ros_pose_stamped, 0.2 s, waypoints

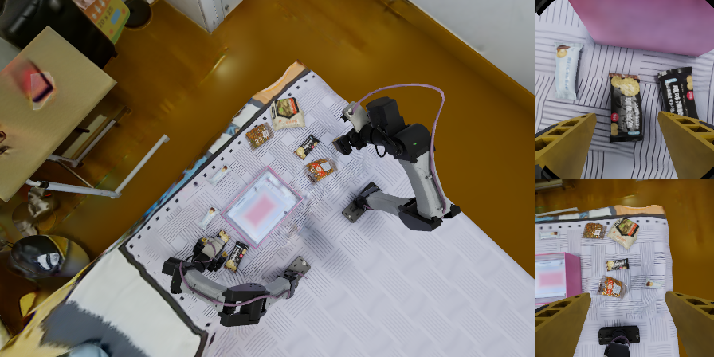R 273 -280 321, 49 -2 -87, -3 -100 1, 94. L 316 363 61, 7 -44 -90, -98 -19 1, 79. Camera 281 84 1085, 9 -8 -99, -70 -71 0
right_pose: {position: {x: 0.2730, y: -0.2796, z: 0.3214}, orientation: {x: 0.967, y: -0.014, z: 0.255, w: 0.007}}
right_gripper: {position: 0.0944}
left_pose: {position: {x: 0.3159, y: 0.3629, z: 0.0611}, orientation: {x: 0.752, y: -0.618, z: 0.171, w: 0.150}}
left_gripper: {position: 0.0795}

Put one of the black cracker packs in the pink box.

left_pose: {position: {x: 0.3151, y: 0.3638, z: 0.0303}, orientation: {x: 0.751, y: -0.620, z: 0.172, w: 0.148}}
left_gripper: {position: 0.0781}
